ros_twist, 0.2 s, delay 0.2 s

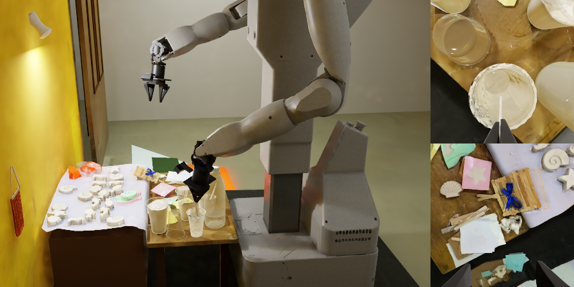R 479 -381 391, 13 24 -96, 88 -47 0, 47. L 344 118 152, 14 -28 -95, -69 -71 11, 1. Base. Camera 451 1696 940, -10 -93 -34, -99 11 0

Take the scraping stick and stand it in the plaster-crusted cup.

right_twist: {linear: {x: 0.000, y: 0.000, z: 0.000}, angular: {x: 0.00, y: 0.00, z: 0.00}}
right_gripper: {position: 0.048}
left_twist: {linear: {x: -0.012, y: -0.008, z: -0.100}, angular: {x: 0.01, y: 0.03, z: 0.01}}
left_gripper: {position: 0.000}
cmd_vel: {linear: {x: 0.000, y: 0.000}, angular: {z: 0.00}}
